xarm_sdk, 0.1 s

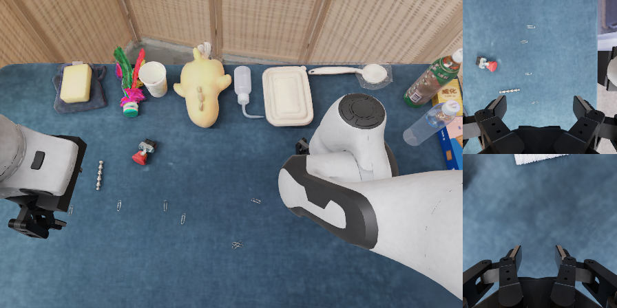R 502 -206 70, 3 -2 -100, -64 -77 0, 45. L 327 249 305, -1 -1 -100, -100 -1 1, 85. Camera 233 -34 834, 35 4 -93, 12 -99 0
right.set_servo_cartesian([501.8, -206.0, 69.5, -179.7, -1.7, -39.7])
right.set_gripper_position(447)
left.set_servo_cartesian([326.9, 249.0, 304.9, 179.6, -0.7, -89.6])
left.set_gripper_position(849)

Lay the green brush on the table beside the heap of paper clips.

right.set_servo_cartesian([574.3, -257.5, 62.3, -180.1, 0.1, -35.2])
right.set_gripper_position(446)
